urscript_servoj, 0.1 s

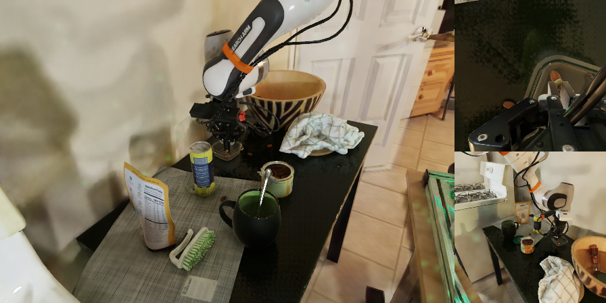R joints -1 41 -12 -99 10 139 71, 648 -135 42, -2 -1 -100, 100 2 -2, 10. Camera 302 575 540, 37 -75 -55, -91 -41 -5
servoj([-0.0102, 0.7217, -0.2092, -1.7316, 0.1719, 2.4262, 1.2469])
rq_move(226)

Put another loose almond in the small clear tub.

servoj([-0.0376, 0.7607, -0.1885, -1.6799, 0.1945, 2.4305, 1.2162])
rq_move(255)
